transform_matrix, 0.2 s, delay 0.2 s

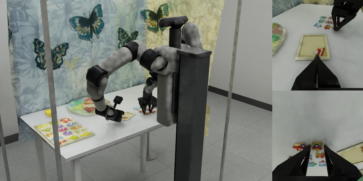R 243 -49 15, 1 0 -100, 20 98 0, 40. L 282 126 16, 31 -79 -53, -94 -35 -3, 0. Camera -1113 1165 818, 72 -60 -34, -64 -77 0
right matrix: -0.981 0.196 0.007 0.243 0.196 0.981 0.002 -0.049 -0.007 0.003 -1.000 0.015; gripper: 0.040
left matrix: 0.158 -0.937 0.310 0.282 -0.508 -0.347 -0.788 0.126 0.847 -0.033 -0.531 0.016; gripper: 0.000

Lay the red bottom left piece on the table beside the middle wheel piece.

right matrix: -0.981 0.195 0.005 0.242 0.195 0.981 0.005 -0.048 -0.004 0.006 -1.000 0.021; gripper: 0.041
left matrix: 0.187 -0.939 0.289 0.271 -0.540 -0.344 -0.768 0.133 0.820 -0.013 -0.572 0.001
